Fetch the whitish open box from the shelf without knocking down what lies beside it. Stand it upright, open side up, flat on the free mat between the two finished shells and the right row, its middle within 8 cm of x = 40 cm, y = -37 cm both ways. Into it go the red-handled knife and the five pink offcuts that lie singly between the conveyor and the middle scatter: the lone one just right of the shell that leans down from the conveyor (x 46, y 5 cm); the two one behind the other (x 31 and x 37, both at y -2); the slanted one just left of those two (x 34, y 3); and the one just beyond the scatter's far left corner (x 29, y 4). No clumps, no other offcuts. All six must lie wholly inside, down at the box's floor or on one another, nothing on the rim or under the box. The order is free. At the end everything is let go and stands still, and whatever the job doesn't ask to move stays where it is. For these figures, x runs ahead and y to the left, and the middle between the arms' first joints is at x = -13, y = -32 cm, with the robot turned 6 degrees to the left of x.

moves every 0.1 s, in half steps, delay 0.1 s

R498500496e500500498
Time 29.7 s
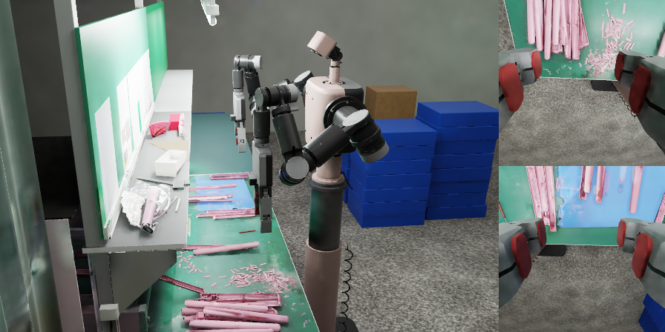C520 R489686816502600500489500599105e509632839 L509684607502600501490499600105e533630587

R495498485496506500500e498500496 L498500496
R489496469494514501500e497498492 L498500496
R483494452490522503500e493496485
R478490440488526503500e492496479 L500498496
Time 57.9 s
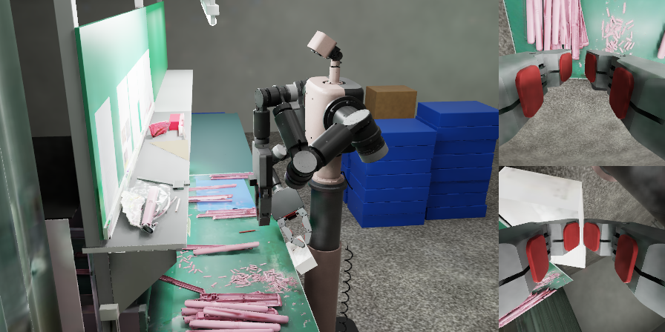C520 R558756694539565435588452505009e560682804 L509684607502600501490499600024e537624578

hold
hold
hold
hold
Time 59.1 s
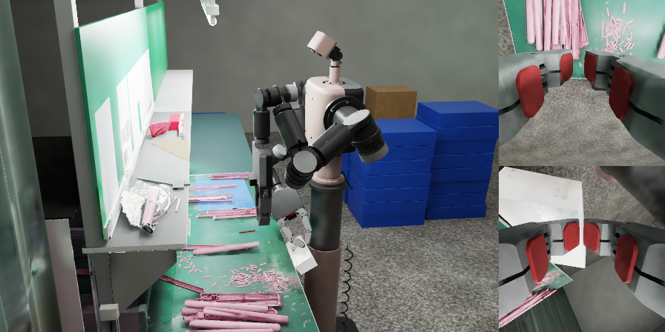C520 R558756694539565435588452505009e560682804 L509684607502600501490499600024e537624578

hold
hold
hold
hold
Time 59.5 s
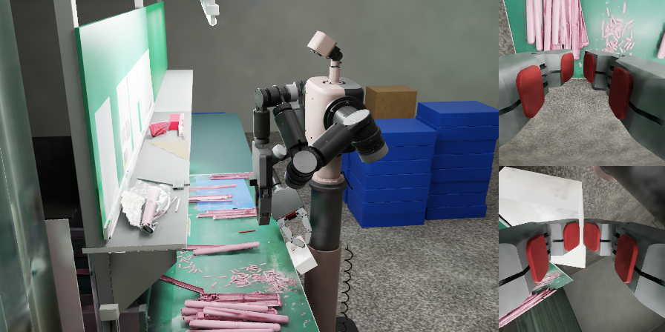C520 R558756694539565435588452505009e560682804 L509684607502600501490499600021e537624578

hold
hold
hold
hold
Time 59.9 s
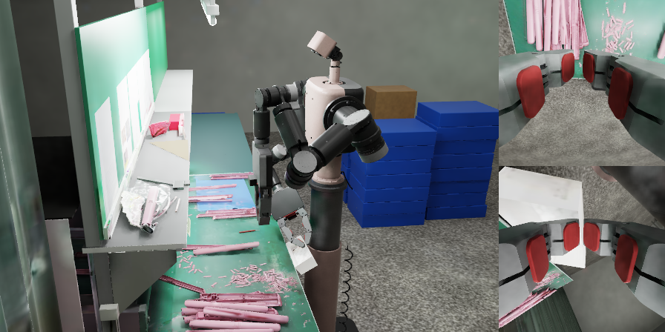C520 R558756694539565435588452505009e560682804 L509684607502600501490499600022e537624578

hold
hold
hold
hold
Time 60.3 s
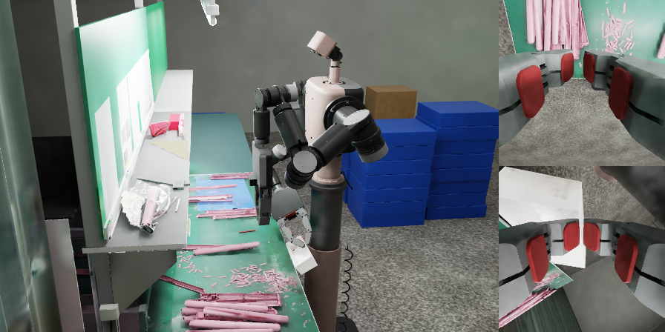C520 R558756694539565435588452505009e560682804 L509684607502600501490499600021e537624578

hold
hold
hold
hold
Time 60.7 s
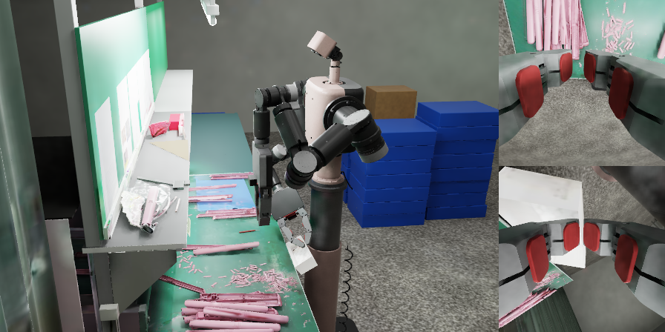C520 R558756694539565435588452505009e560682804 L509684607502600501490499600022e537624578

hold
hold
hold
hold
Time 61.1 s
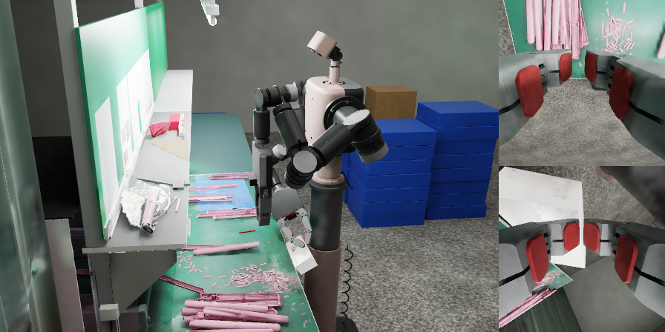C520 R558756694539565435588452505009e560682804 L509684607502600501490499600023e537624578

hold
hold
hold
hold
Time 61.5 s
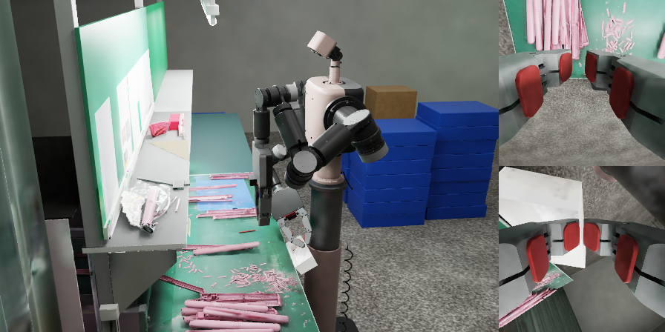C520 R558756694539565435588452505009e560682804 L509684607502600501490499600024e537624578

hold
hold
hold
hold
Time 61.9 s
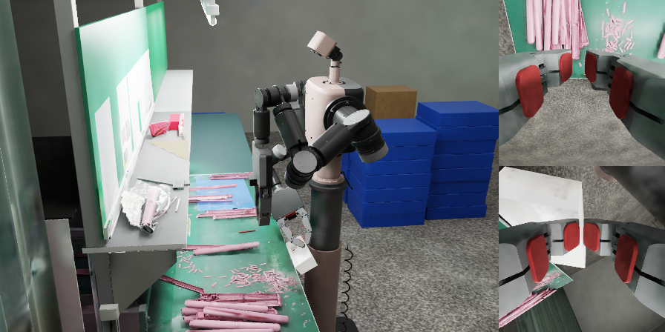C520 R558756694539565435588452505009e560682804 L509684607502600501490499600024e537624578

hold
hold
hold
hold
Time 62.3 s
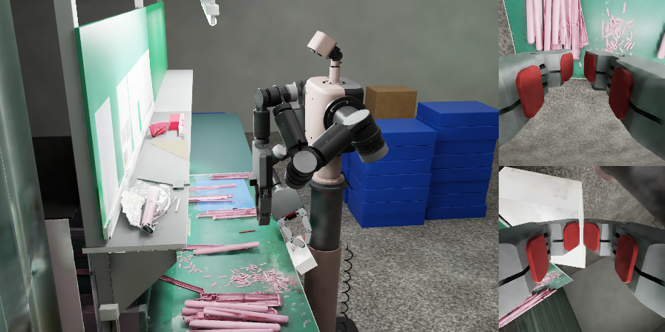C520 R558756694539565435588452505009e560682804 L509684607502600501490499600022e537624578

hold
hold
hold
hold
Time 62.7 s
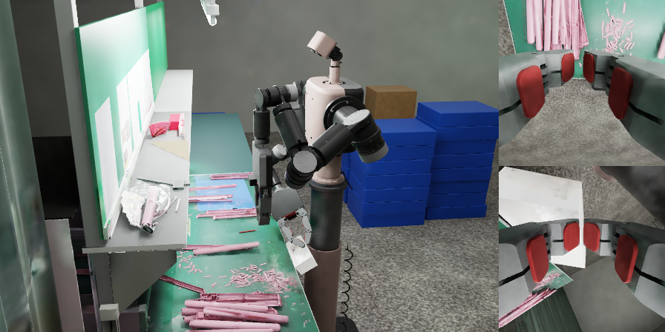C520 R558756694539565435588452505009e560682804 L509684607502600501490499600021e537624578

hold
hold
hold
hold
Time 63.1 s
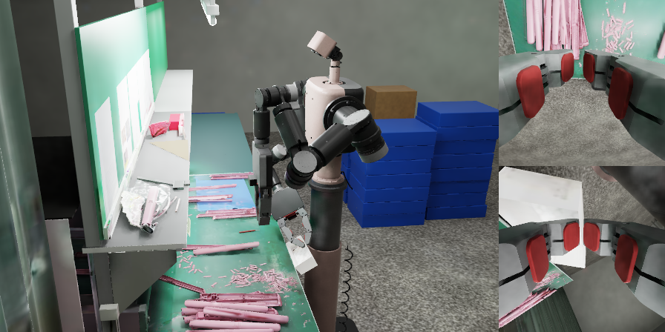C520 R558756694539565435588452505009e560682804 L509684607502600501490499600021e537624578

hold
hold
hold
hold
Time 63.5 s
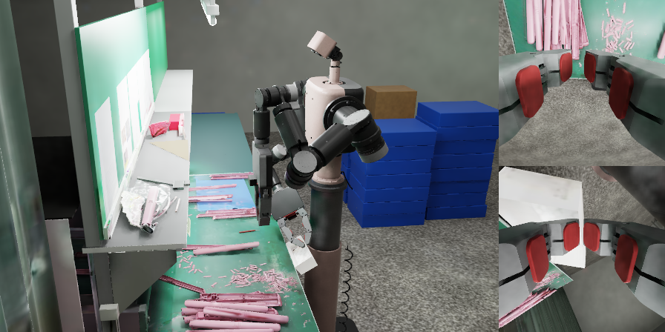C520 R558756694539565435588452505009e560682804 L509684607502600501490499600022e537624578

hold
hold
hold
hold
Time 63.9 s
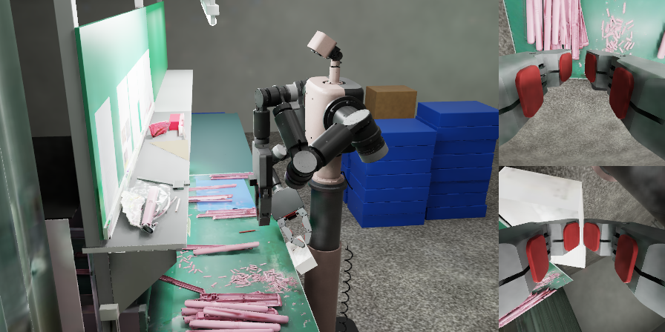C520 R558756694539565435588452505009e560682804 L509684607502600501490499600024e537624578

hold
hold
hold
hold
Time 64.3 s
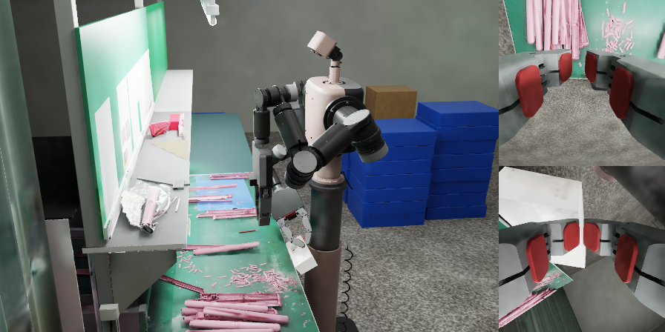C520 R558756694539565435588452505009e560682804 L509684607502600501490499600024e537624578

hold
hold
hold
hold
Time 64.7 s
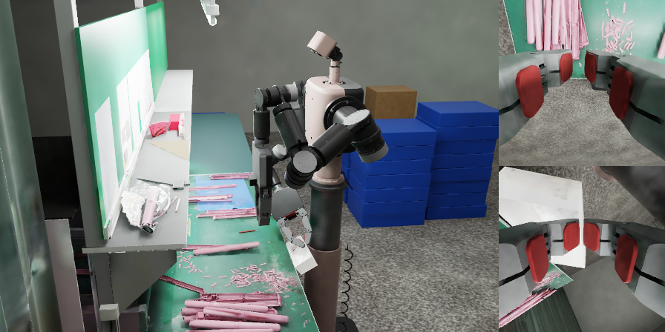C520 R558756694539565435588452505009e560682804 L509684607502600501490499600023e537624578

hold
hold
hold
hold
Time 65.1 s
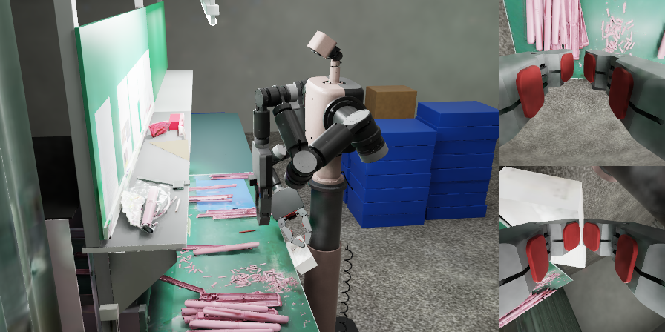C520 R558756694539565435588452505009e560682804 L509684607502600501490499600023e537624578

hold
hold
hold
hold
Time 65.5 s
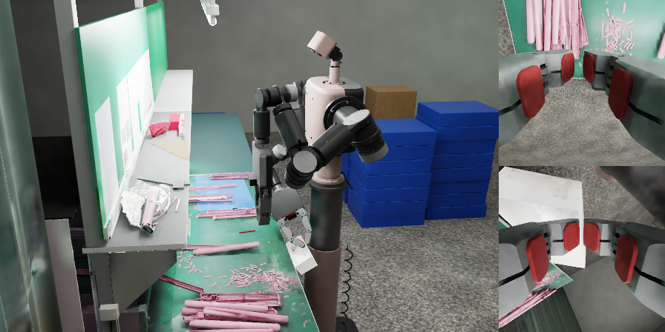C520 R558756694539565435588452505009e560682804 L509684607502600501490499600022e537624578

hold
hold
hold
hold
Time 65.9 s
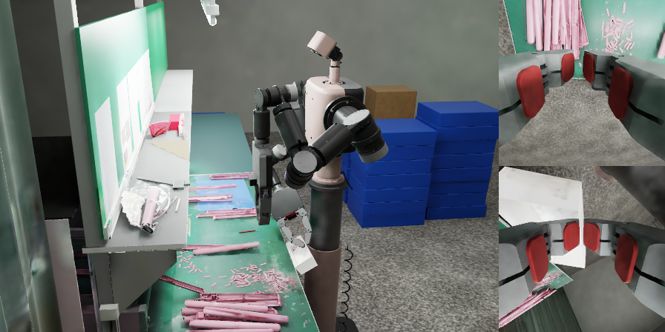C520 R558756694539565435588452505009e560682804 L509684607502600501490499600020e537624578

hold
hold
hold
hold
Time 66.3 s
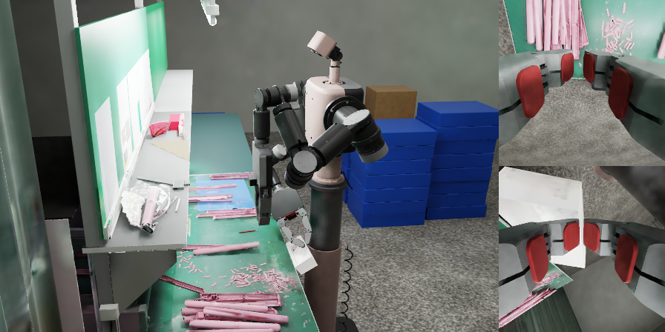C520 R558756694539565435588452505009e560682804 L509684607502600501490499600021e537624578

hold
hold
hold
hold
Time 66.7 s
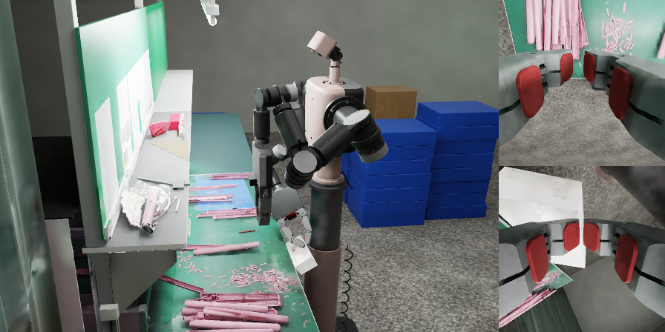C520 R558756694539565435588452505009e560682804 L509684607502600501490499600021e537624578

hold
hold
hold
hold
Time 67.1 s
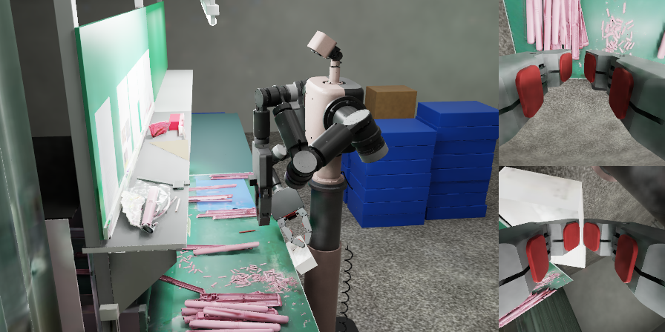C520 R558756694539565435588452505009e560682804 L509684607502600501490499600022e537624578

hold
hold
hold
hold
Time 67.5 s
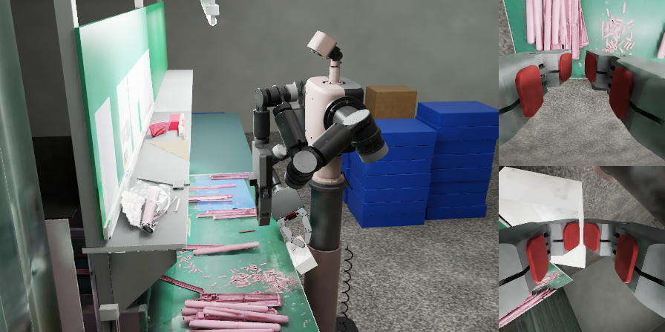C520 R558756694539565435588452505009e560682804 L509684607502600501490499600023e537624578

hold
hold
hold
hold
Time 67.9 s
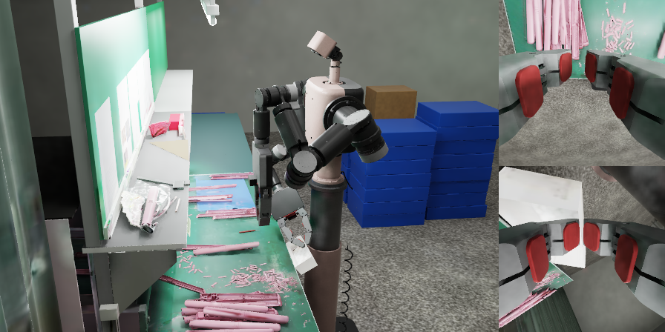C520 R558756694539565435588452505009e560682804 L509684607502600501490499600024e537624578

hold
hold
hold
hold
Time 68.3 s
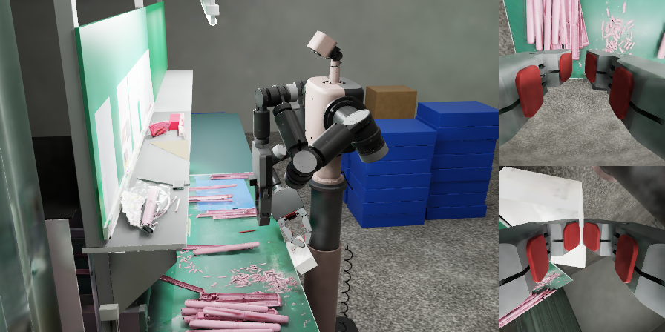C520 R558756694539565435588452505009e560682804 L509684607502600501490499600024e537624578

hold
hold
hold
hold
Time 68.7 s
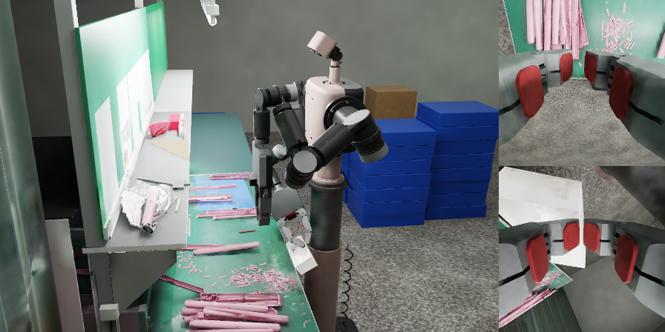C520 R558756694539565435588452505009e560682804 L509684607502600501490499600024e537624578

hold
hold
hold
hold
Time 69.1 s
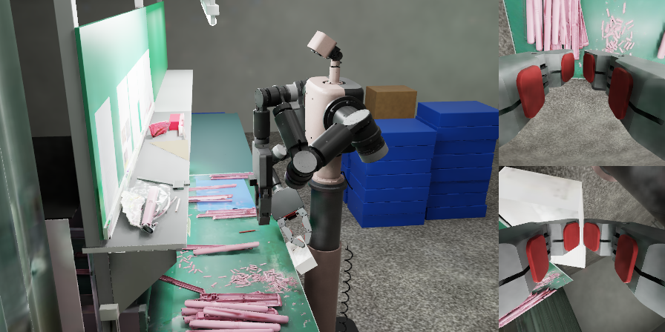C520 R558756694539565435588452505009e560682804 L509684607502600501490499600021e537624578

hold
hold
hold
hold
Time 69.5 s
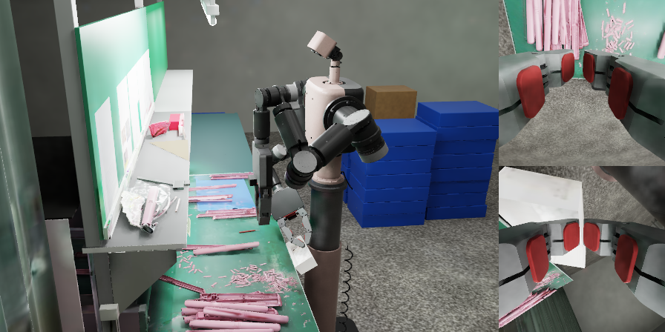C520 R558756694539565435588452505009e560682804 L509684607502600501490499600021e537624578

hold
hold
hold
hold
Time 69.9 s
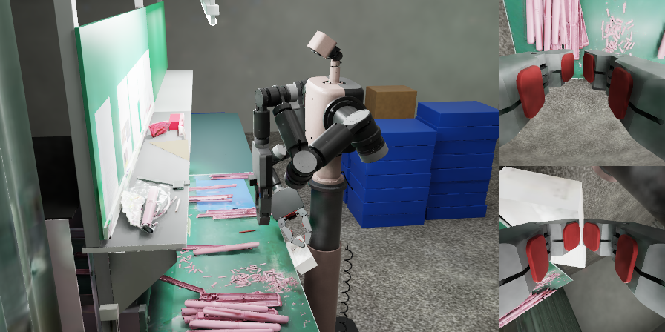C520 R558756694539565435588452505009e560682804 L509684607502600501490499600021e537624578

hold
hold
hold
hold
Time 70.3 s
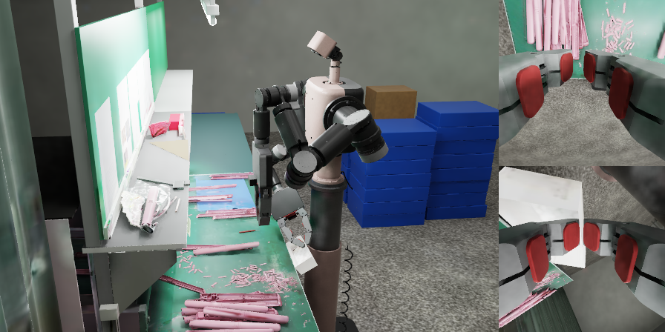C520 R558756694539565435588452505009e560682804 L509684607502600501490499600021e537624578

hold
hold
hold
hold
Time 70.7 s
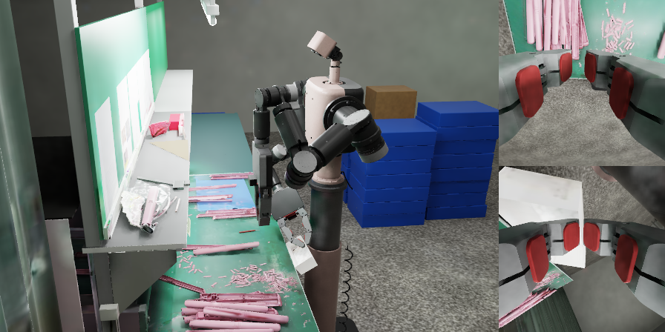C520 R558756694539565435588452505009e560682804 L509684607502600501490499600024e537624578

hold
hold
hold
hold
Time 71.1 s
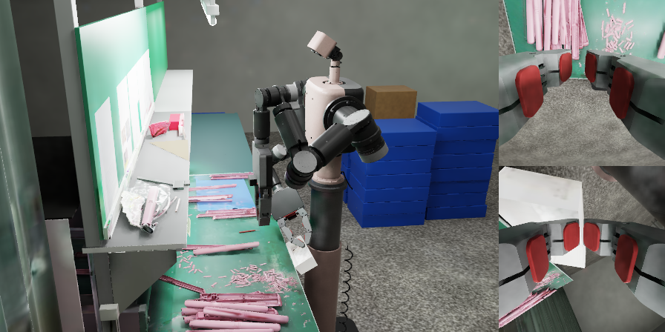C520 R558756694539565435588452505009e560682804 L509684607502600501490499600024e537624578

hold
hold
hold
hold
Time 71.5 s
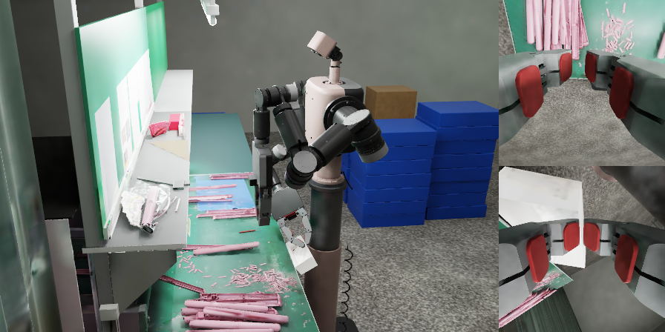C520 R558756694539565435588452505009e560682804 L509684607502600501490499600024e537624578

hold
hold
hold
hold
